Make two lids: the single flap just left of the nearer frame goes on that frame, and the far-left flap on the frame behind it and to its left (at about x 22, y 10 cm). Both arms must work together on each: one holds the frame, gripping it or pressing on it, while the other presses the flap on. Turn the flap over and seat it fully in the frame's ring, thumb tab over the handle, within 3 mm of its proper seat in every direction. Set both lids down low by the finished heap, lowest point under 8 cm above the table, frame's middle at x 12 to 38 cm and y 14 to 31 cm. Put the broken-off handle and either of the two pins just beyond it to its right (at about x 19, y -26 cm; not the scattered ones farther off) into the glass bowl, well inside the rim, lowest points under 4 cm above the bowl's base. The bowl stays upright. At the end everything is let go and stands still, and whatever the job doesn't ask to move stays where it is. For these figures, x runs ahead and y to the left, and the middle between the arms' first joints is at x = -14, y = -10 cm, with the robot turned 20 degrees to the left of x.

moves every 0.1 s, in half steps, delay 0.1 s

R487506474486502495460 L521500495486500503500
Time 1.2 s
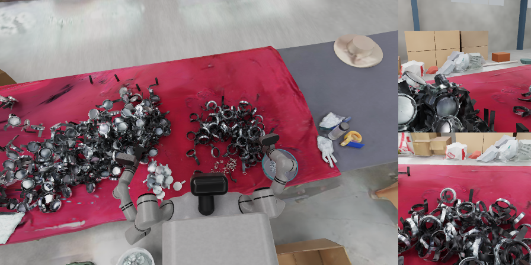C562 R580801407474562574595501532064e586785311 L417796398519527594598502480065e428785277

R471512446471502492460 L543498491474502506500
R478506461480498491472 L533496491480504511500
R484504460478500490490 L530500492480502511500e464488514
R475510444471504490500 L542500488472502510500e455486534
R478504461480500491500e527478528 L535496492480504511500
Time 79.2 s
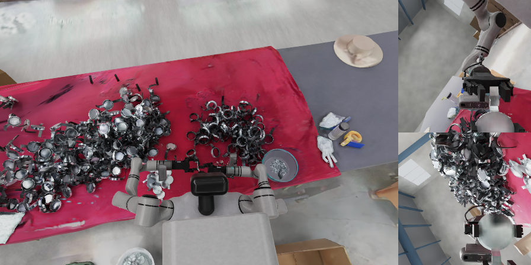C562 R497792354400493503493581442030e587785302 L496799364599512507494580441055e411776308

R487500501e509496504
R493500500498500499470e512494504
R501500503501500498470
R502502501501500498482
R502502501500500500490
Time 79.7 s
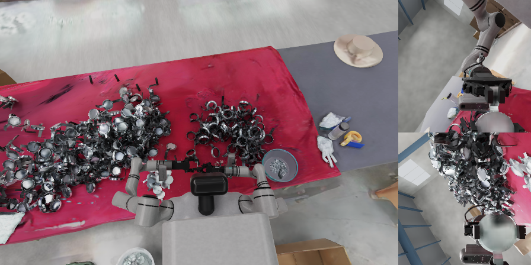C562 R495792354400494502493581442011e587785302 L496799364599512506494580441055e411776308

R502502501500500500490
R502502501500502500490
hold
hold
hold
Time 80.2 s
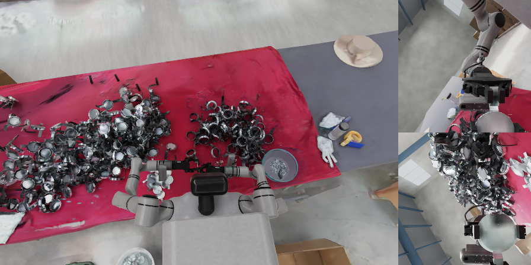C562 R495792354400493503493581442011e587785302 L496799364599512506494580441055e411776308

hold
hold
L500500500500498500514
L500500500500500500510
L500500500500500500508
hold
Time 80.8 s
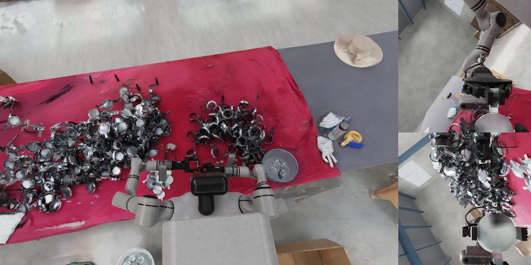C562 R495792355400494503493581442011e588785302 L496799364599512507494580440062e411776308

hold
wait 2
R529502503 L474502502
R559504506 L451502505501500503500
R571506513 L438500509
R549508517491502489490 L459502511504498519500
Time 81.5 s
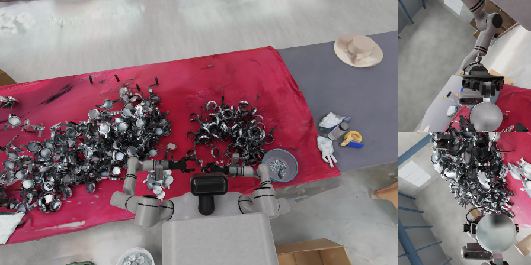C562 R503793355400493503493581442011e591784302 L490799364599513507494580440063e409774308

R531510526482508480490 L478510514503498534500
R522510532481512475490 L486516517507498539500
R519516535478512472490 L486522520506496541500
R516514537478512472490 L490520522507496539500
R513516541478512472490 L490520525507498539500
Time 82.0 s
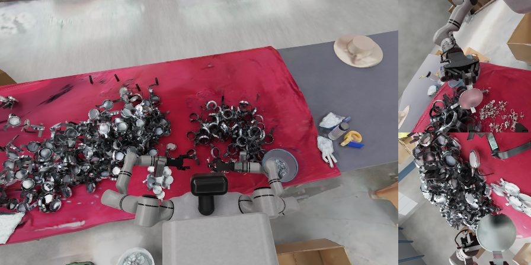C562 R510796363401513510501569427011e600778303 L485802368591540510473577442063e401766309

R512514542479512474490 L490522525506498541500
R512514542480510472490 L491520528507498539500
R512514542480510472490 L492520526507498539500e496464541
R514512543480510472490 L494520527507498539500
R514512543479510474490 L496520527507500539500
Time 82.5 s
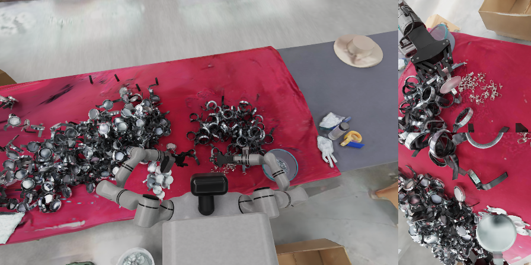C562 R513799373409538515507549413011e608769312 L484808374572568515451565442063e398756317

R513512545480510472490 L495520528509500540500
R511512544479510471490 L497520529509500540472
R513510545480508472490 L500522529507500539472
R513510545479508474490e482456575 L503524531507500539481
R512510542479510474490 L507526532507502539500
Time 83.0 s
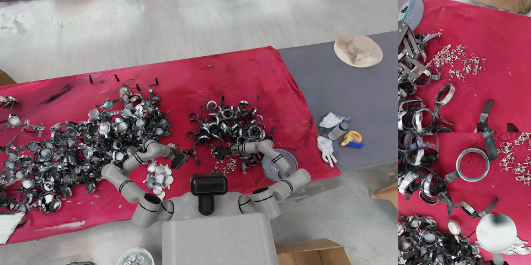C562 R516803383422562512506526404011e609757330 L483814381545587520433547442038e405747333

R509510540479508474490 L509528533506500538500
R511510541478508472490 L512528532506500538500
R509508543477510474490 L515528532506500538500
R508506542478510475490 L516530530506500538500
R500502522489504485490 L515528527505500535500
